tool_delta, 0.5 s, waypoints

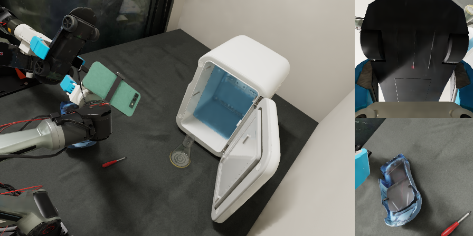R -156 534 581, -33 53 78, 87 49 3, 79. L -223 496 657, 81 -7 -58, 50 58 64, 129. Camera 786, 19 69 70, 96 -27 0

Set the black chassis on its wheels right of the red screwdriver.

R550454483509510524499 L474439502533495461461
